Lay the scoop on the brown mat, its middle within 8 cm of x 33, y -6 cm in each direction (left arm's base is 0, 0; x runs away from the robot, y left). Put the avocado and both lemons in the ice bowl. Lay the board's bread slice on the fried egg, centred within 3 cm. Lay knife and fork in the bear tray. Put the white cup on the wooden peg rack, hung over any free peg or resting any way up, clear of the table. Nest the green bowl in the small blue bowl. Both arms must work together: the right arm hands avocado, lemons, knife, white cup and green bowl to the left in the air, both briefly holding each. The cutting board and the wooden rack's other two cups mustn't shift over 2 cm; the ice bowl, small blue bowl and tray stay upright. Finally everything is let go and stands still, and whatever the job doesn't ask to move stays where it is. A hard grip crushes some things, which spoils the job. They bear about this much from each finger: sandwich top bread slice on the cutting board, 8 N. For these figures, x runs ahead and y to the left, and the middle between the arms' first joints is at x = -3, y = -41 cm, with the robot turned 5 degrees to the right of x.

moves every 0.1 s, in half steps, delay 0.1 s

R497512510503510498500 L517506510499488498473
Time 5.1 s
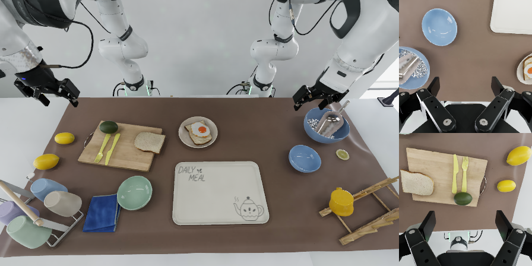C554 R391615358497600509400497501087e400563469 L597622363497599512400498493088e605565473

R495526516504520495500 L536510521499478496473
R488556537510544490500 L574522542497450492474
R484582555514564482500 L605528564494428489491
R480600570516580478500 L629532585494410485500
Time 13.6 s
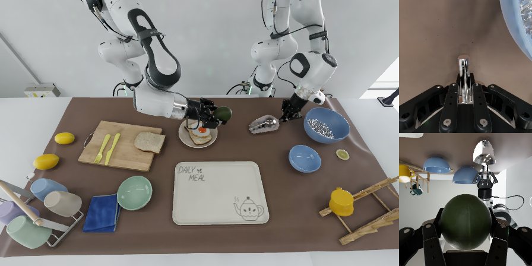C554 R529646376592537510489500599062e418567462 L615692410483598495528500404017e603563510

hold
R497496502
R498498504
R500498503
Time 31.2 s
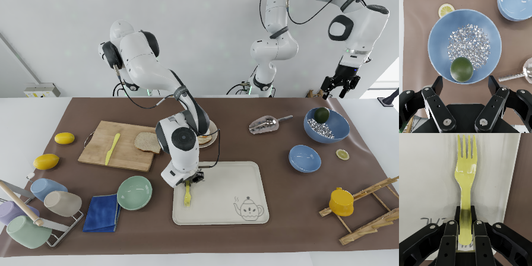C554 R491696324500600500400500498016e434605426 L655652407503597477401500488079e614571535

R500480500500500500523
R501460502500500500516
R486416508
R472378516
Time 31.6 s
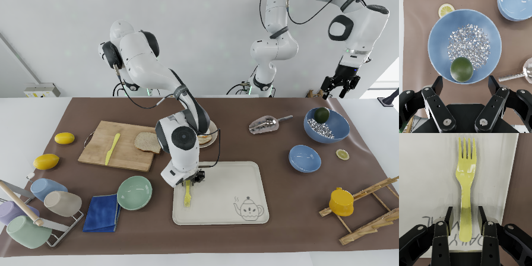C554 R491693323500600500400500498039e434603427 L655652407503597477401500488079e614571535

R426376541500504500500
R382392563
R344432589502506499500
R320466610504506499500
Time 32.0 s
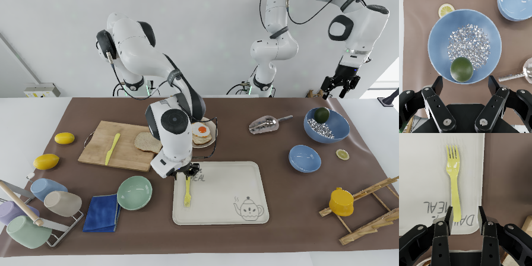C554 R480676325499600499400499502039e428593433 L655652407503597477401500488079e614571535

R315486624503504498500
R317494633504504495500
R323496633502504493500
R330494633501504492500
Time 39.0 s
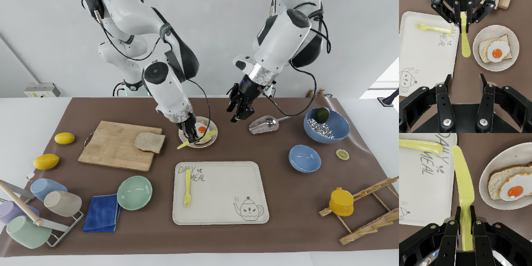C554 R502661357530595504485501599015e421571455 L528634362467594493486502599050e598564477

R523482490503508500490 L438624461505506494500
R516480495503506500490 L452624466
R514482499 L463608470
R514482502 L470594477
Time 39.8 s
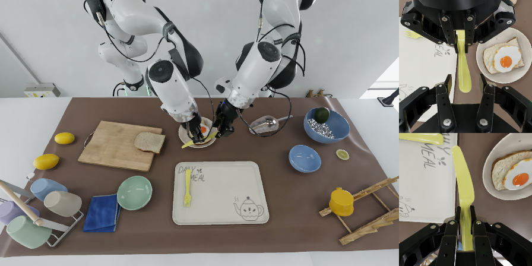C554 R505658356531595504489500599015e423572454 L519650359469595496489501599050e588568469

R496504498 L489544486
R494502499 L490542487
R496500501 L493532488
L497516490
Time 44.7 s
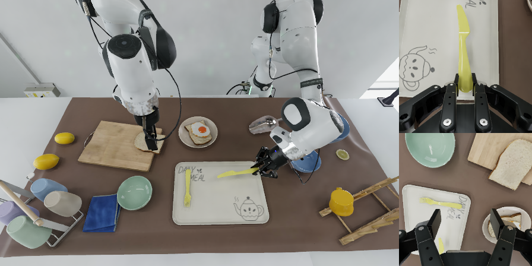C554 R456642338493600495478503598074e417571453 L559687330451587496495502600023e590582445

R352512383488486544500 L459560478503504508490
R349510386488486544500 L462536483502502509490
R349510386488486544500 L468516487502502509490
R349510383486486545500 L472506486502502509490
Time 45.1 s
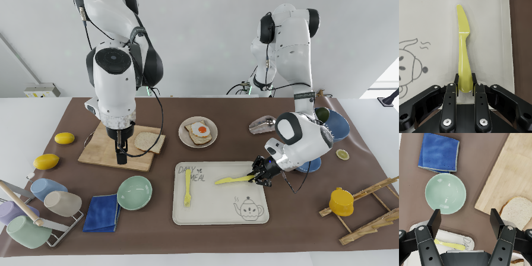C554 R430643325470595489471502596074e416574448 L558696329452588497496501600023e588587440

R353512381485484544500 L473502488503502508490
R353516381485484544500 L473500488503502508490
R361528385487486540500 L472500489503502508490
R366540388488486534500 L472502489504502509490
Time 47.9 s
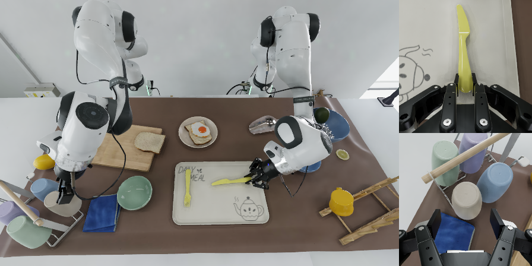C554 R390652300443578476461500592074e415585434 L554696328448585499496499600023e588590437

R500502507
R499502506
hold
hold
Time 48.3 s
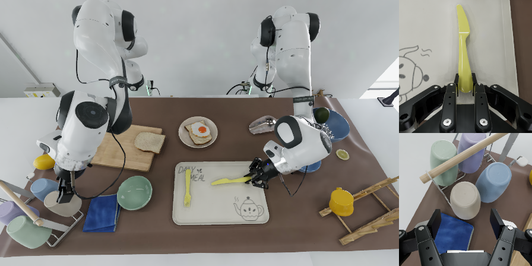C554 R390652301443579476461500592074e415584435 L554696328448585499496499600023e588590438

hold
hold
hold
R487520492 L502500499499500498519
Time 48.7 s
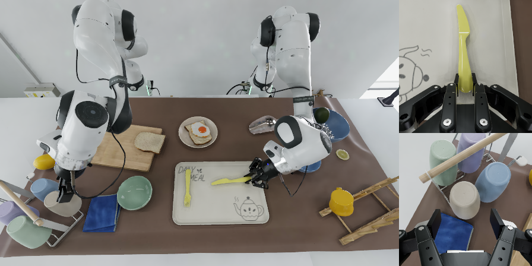C554 R390652301443579476461500592074e415584435 L554696328448585499496499600023e588590438

R473540488 L502500499499500498519
R456564481 L502500499499500498519
R442580473 L502500499499500498511
R446576471
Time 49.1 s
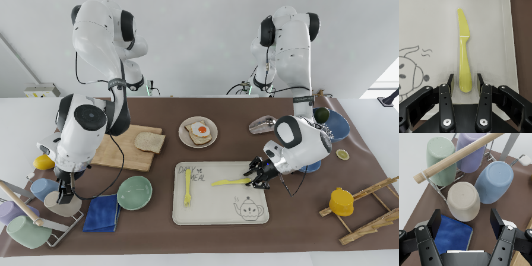C554 R386658300444579476460500592074e414585434 L554696328448585498496500600042e588589438

R456564471
R472540476
R487520480
R492508483
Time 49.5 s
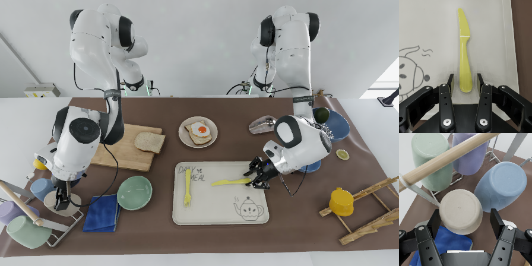C554 R381666298444579476460499592074e412587431 L554696328448586498496500600042e588589438

R495504484
R495504484500502500460
R495504484500502500460
R495504484500502500460
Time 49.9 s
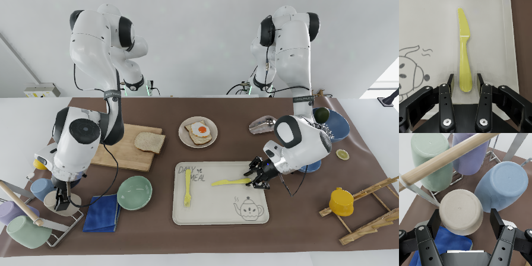C554 R381665298444579476460500592062e412588431 L554696328448586498496500600042e588589438

R495506486500502500460
R497484490500502500460
R499460496502502499460
R503422500
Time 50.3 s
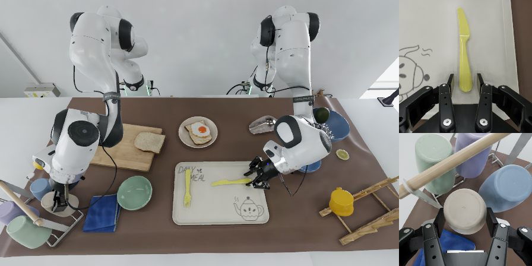C554 R380663296442578476461500592062e412589430 L554696328448586498496500600042e588589438

R505388504
R506368505
R507358510
R508358514504496495490
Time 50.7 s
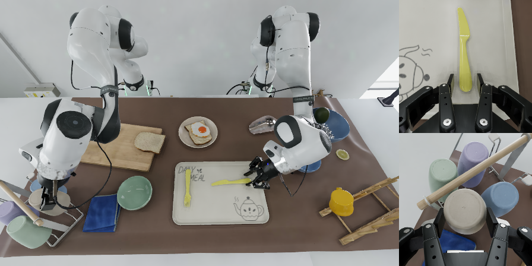C554 R380645295441577476462500593062e412588431 L554696328448586498496500600042e588589438

R511362514504496495490
R551392534504476495490
R590420553504456495490
R637458582504432495490
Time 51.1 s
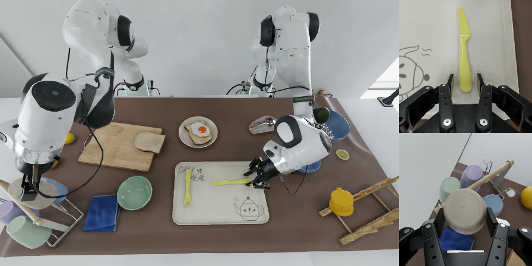C554 R383630295444577471456501590062e412584435 L554696328448586498496500600042e588589438

R667482612505416496490
R679498638506406498490 L504480499
R681508657506402501490 L507458500
R679512661506400501490 L513420500
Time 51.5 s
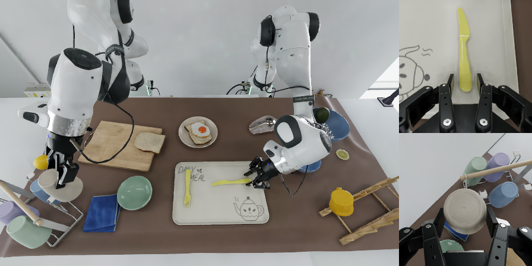C554 R413627305465578449419501558062e411570454 L555693327449586497497501600042e589587439

R675514659504400502490 L517390502
R674516652502400503490 L512370516502498506540
R677518645503400500490 L505362524502496509540
R678520637503402500490 L488374544502492516540
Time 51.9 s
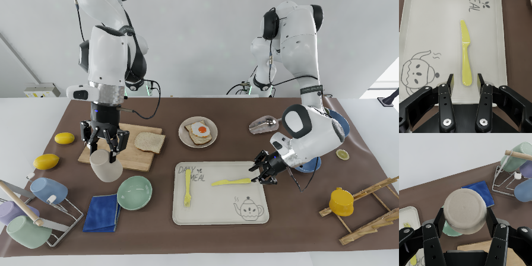C554 R437628319489579439402500518062e408563468 L557677327448585496496502600057e591582444

R677520629502402499490 L474388565501488522531
R677522622500404500490 L459404586502486526518
R677522615500402500490 L448408594500484530505
R676524608498402501490 L442406596498480534500
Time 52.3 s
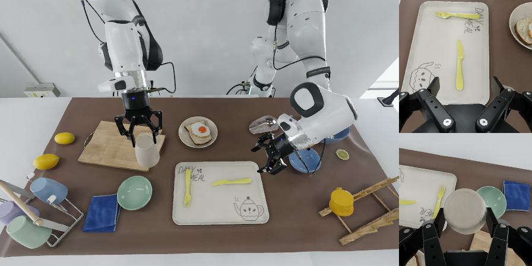C554 R470631335523580444407501462062e408561475 L552660338439579492490502599088e596572458

R677524602497400500490 L442406596496480535500
R675526593497400500490 L440404597495478536500
R676530585497400500490 L441402594495478536500
R675530573498404501490 L434404592495478536500
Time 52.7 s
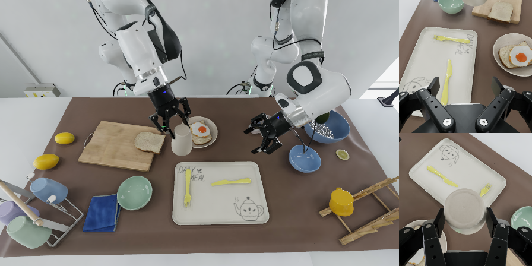C554 R493635347546579460434501425062e411562474 L545649349429569485482502598088e601566472

R677526562498408501490 L428408591496478535500
R646520545497426500490 L428438564496482528500
R618514534499444498490 L429468538498488521500
R571508522500466497490 L451486514500492513500
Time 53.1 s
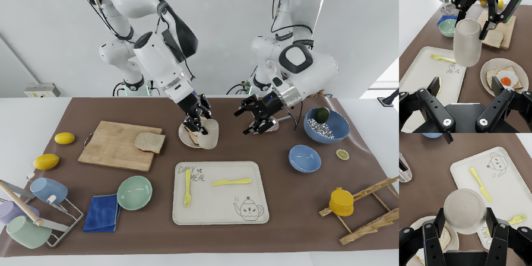C554 R517639355557580482470500405062e419565468 L535639362422558478474500596088e606562484

R538500517500480497490 L469492496499494508500
R518492517500488497490 L485490486499496506500
R507490520502492496490 L490486483496496505500
R506490521502494496490 L490484483496496505500
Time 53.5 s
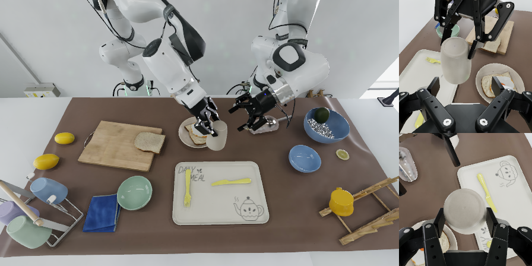C554 R520640354558580484474499403062e422567465 L533640363421558478473500596088e607562486

R506492521502494496490 L490484483496496505500
R502492519 L489486486
R500494517 L492490489
R498494514 L496492491
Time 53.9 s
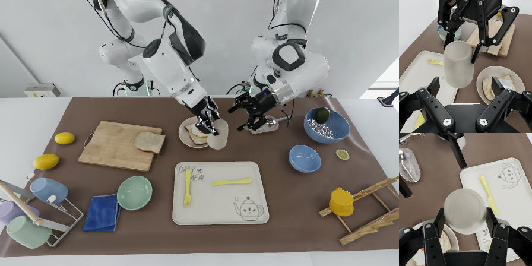C554 R521639356559579486476500403062e422567465 L532638362421556476471499596088e607562486

R496494511 L498498491
R493498508 L501500492
R494502505 L501504494
R492506503 L502506496
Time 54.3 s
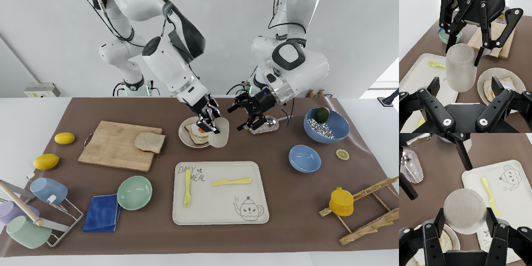C554 R521638357560579486477500403062e421567465 L532637361420555476471501596088e607562486

R495506504 L502506496
R497504502 L500506497
L500504497
hold
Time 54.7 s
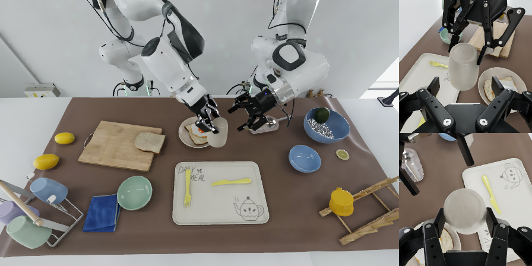C554 R521639357560579486477501403062e421566466 L532638361421556476471501596088e606562486

hold
hold
hold
hold
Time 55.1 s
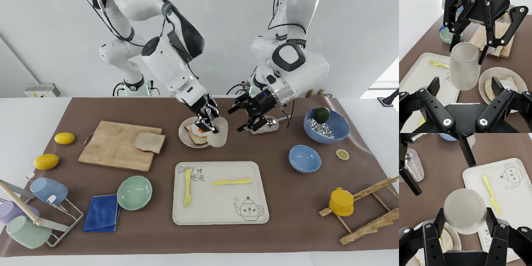C554 R521639357560579486477500403062e421566466 L532638360421556476471501596088e606562485

hold
L493512498
L488524494
L468540487
L448552481
L438554477
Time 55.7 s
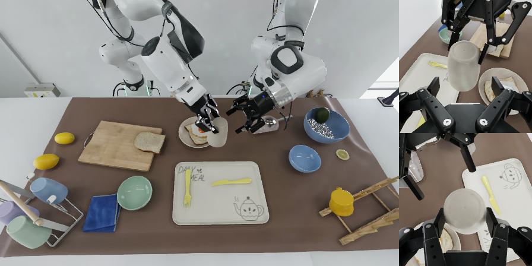C554 R521639357560579486476500403062e421566466 L529642360420555476472500596088e604563482

L432554473
L444544475
L454532479
L474518485
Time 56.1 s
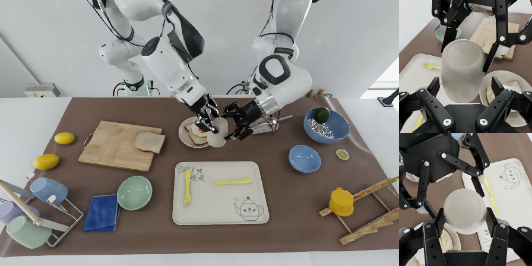C554 R521639357560579486476500403062e421566466 L520649357420555477472499596088e599564476

L487506490
L495500494
L498496497
hold
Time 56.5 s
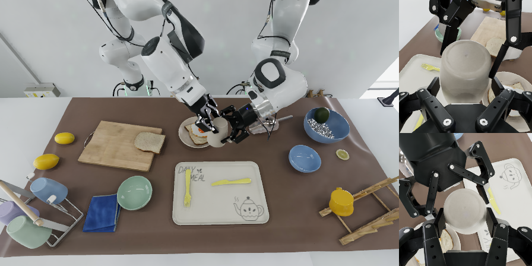C554 R521639357560579486476500403062e421566466 L518650356420555477472499596088e597565474

hold
hold
hold
hold
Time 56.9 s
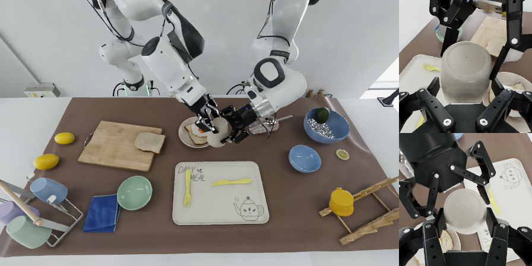C554 R521639357560579486476500403062e421566466 L518650356421556476472500596088e597565474

L504498502
L504498502
L504498502
L502498503
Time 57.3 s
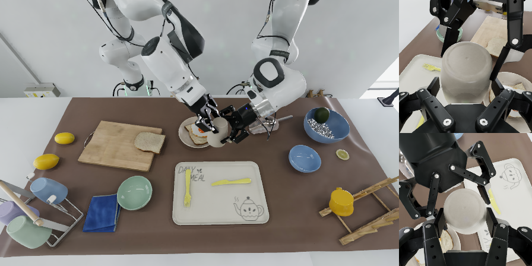C554 R521639357560579486476500403062e421566466 L518650355421556476471501596088e597565474

L501498504
L501498504
L501498504501502502460
L501498504501502502460
L501498504501502502460
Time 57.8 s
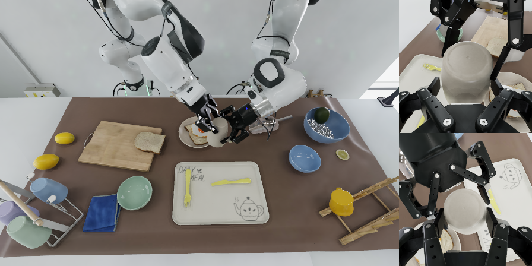C554 R521639357560579486476500403062e421566466 L518650355421556476471501596075e597565474

L499498506501502502460
L499498506501502502460
L499498506501502502460
L499498506
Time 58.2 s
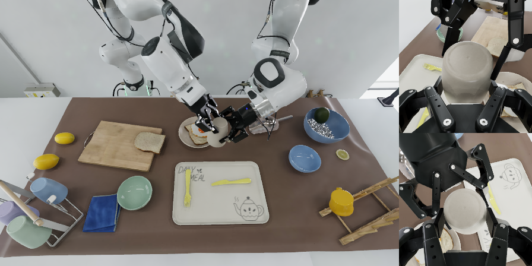C554 R521639357560579486476500403062e421566466 L518650355421556476471500596075e597565474

L499498506
R500502500500500500525 L498498504
R499502498500500500525 L498498504
R487484502500500500525 L498498504
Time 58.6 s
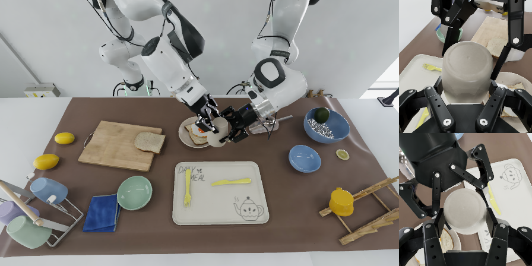C554 R521639357560579486476501403066e421566466 L518650356420555477472500596075e597565474

R474466505500500500521
R428440504504508502508 L505500496
R386416505508516501500 L505500496
R344452489522542503460 L526496501
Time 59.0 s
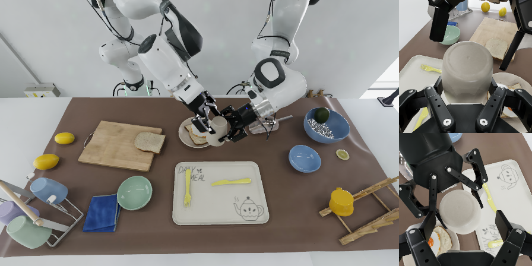C554 R516633355561578484474500403087e418565468 L518650356420555478473499596075e597565474

R316498475534566505460 L544494505
R312548466543584508460 L592486513499496498490
R318578461546592508468 L632480523
R329584456548596507483 L668478524500492497490
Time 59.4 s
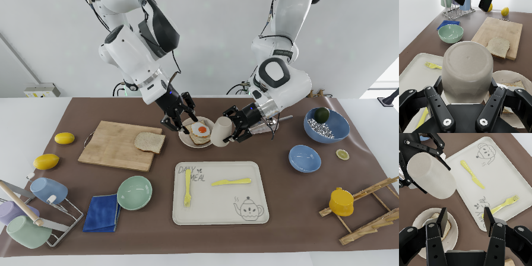C554 R490635348553582478441516421047e412563471 L527649355420555475470500596075e601564477

R336578451546598508493 L686476518500486497490
R338574447545600506500 L690480503500478497490
R341572442545600506500 L684486489500472497490
R340576437548600507500 L676492475503468498490
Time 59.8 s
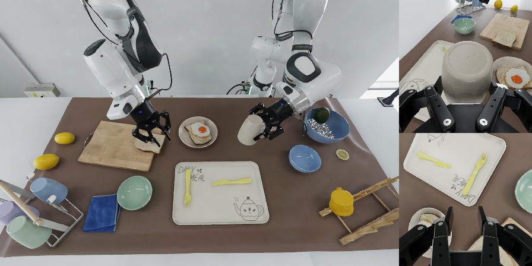C554 R462648339537589474409530470039e410564467 L559645354424554464458500591075e609562484

R339580436548598507500 L675496466503466498490
R336578428548598507500 L674496459504464495490
R334578419546598508500 L678496454504462495490
R347590420544590509500 L678494451504462495490
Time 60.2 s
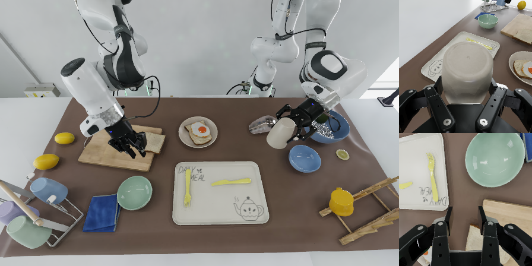C554 R438660331526595481408530524039e410568458 L587645348432554451442500581075e613562487

R362602419540580510500 L679490445505460496490
R412598436527554510500 L682490439506458495490
R456590451518534507500 L684494432506456495490
R490554470509518506500 L685500426508456494490
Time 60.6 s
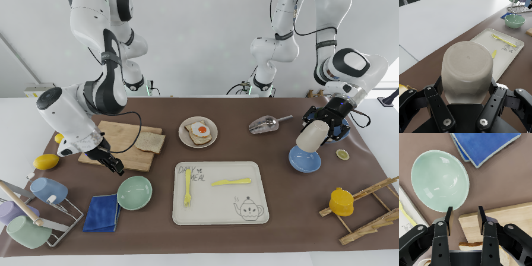C554 R424674324519597488416523550039e412574447 L610642343441553439428501570075e615563486

R503520480504510502500 L686506421509456496490
R504494485501508502500 L688508417509456496490
R504484489500508500500 L690508413508456497490
R503486490502508499500 L691508411508456497490
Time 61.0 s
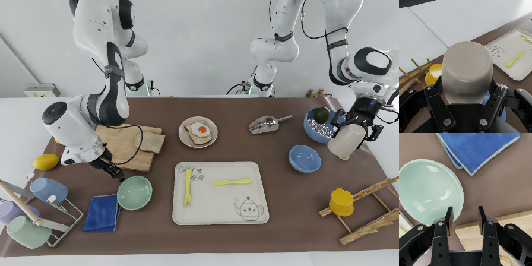C554 R424678322518598488417521552039e413577443 L641640336457554428414500552075e615564479

R502488493502506499500 L691508411508456497490
R502492496 L691508411508456497490
R502496499 L693508410506456498490
L687510412507458500490e520558377
